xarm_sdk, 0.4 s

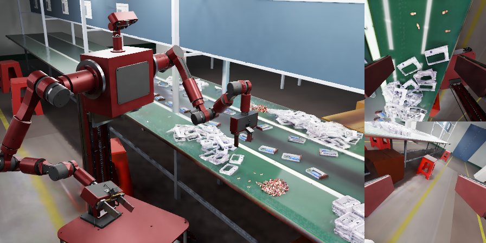R 423 -423 103, 93 1 -36, 13 -94 31, 92. L 561 305 158, -1 0 -100, -24 -97 0, 92. Base. Camera 1261 -1253 880, -53 77 -34, 82 57 0
right.set_servo_cartesian([422.9, -423.0, 103.1, 139.1, -61.5, 45.0])
right.set_gripper_position(846)
left.set_servo_cartesian([561.5, 305.5, 158.2, 180.0, 0.4, -14.1])
left.set_gripper_position(845)
base.move(0.0, 0.0, 0.0)

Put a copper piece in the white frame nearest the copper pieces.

right.set_servo_cartesian([422.9, -422.8, 103.4, 139.0, -61.6, 45.2])
left.set_servo_cartesian([561.3, 305.5, 157.9, 179.9, 0.5, -14.1])
base.move(5.3, -5.4, -0.9)
